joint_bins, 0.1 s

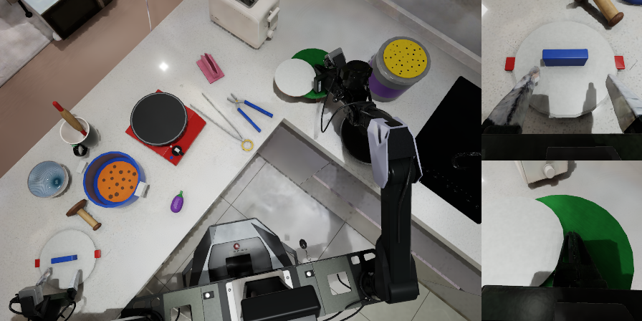R joints -1 144 -104 -21 15 -8, 652 -304 110, 85 23 -46, 26 -96 0, 0. L joints 83 124 -27 -18 -63 77, 163 563 51, 82 -3 -57, -4 -100 0, 87. Camera 206 25 933, 23 -4 -97, -17 -98 0

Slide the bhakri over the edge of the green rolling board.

128 127 128 128 128 128 0 128 128 128 128 128 128 223
